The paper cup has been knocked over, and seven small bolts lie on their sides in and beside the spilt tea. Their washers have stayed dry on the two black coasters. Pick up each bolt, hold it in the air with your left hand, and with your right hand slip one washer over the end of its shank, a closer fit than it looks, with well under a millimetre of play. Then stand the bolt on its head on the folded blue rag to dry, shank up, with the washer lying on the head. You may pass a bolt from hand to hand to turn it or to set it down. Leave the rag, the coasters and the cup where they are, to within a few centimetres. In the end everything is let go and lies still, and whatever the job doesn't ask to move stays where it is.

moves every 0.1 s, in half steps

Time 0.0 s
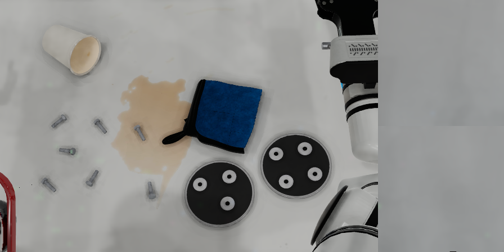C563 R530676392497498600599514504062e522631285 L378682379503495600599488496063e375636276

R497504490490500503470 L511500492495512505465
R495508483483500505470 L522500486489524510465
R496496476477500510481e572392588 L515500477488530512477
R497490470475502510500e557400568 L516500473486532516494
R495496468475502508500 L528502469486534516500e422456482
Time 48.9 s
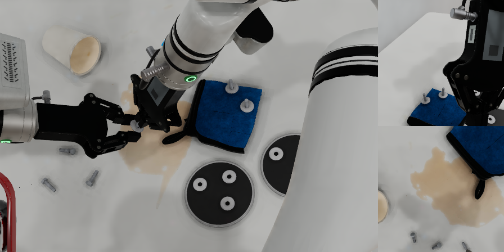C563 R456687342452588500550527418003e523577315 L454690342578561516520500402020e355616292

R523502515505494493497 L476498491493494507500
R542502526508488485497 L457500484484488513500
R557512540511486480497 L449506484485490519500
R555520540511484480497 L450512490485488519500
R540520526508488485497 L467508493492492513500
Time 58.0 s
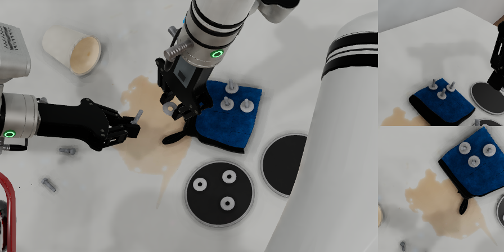C563 R468679343460592499557523421020e526568313 L454690343577561516538476411010e358621289

R480490503498508512500 L503500495576554496491
R476490504498510514500 L503504491544534497491
R483496505498510512500 L502504490506508497491
R488496504499506508500
R492502503
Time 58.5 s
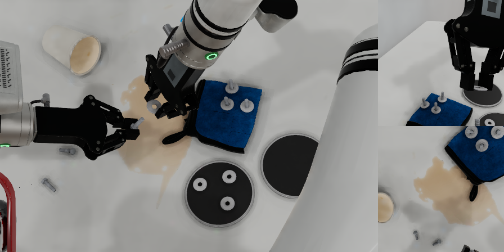C563 R463677343452588500550527418020e529570312 L454691342581556516519500402010e360625285

R490504502
R490504500
R492506499
R492510499
R490512500
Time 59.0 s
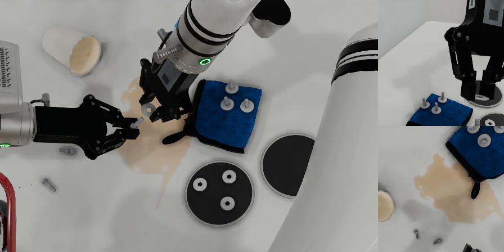C563 R460679343451587500549527417020e528571313 L454691342581556516520500402010e360625285

R492510501
R496506503
R501502504
R501500504
R501500504
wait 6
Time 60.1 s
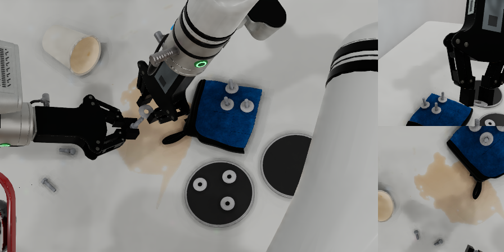C563 R460680343451587500549527417020e527572313 L454691342581556516520500402010e360625285

R493512497
R487520494
R488518490
R493514493
R495510495
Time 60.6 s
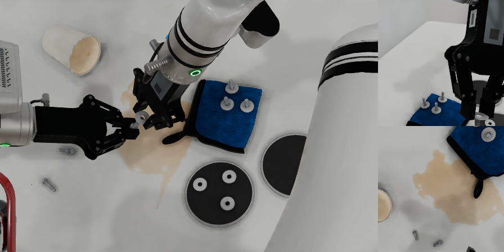C563 R458683342452587500549528418020e525574314 L454691342581556516520500402010e360625285

R494506501
R495504507
R500504500
R503506493
R502504498
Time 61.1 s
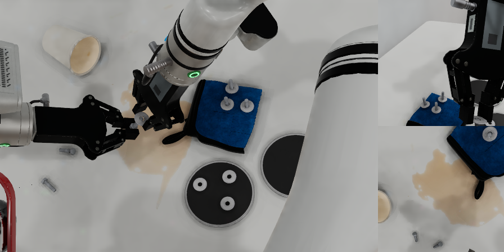C563 R457684343452587500549528418020e524576314 L454691342581556516520499402010e360625285

R501502504
R498502502
R498504498
R500502498
hold
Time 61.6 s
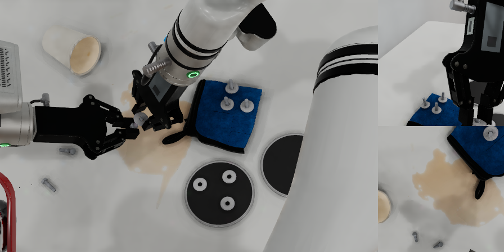C563 R457685343452587500549528417020e524576314 L454691342581556516520500402010e360625285

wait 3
R498504498
R493508497
R491508497500500500514
R494506499500500500505
R498504500
hold
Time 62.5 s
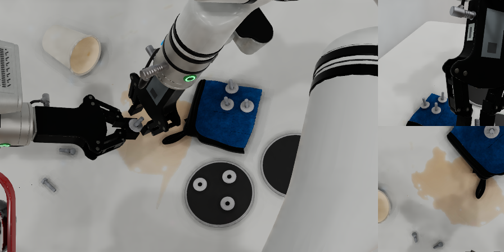C563 R456686342451587500549528417026e523577315 L454691342581556516520499402010e360625285

R500502500500500500474
R500502498500500500474
R500502498500500500485
hold
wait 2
L500500500500500500514
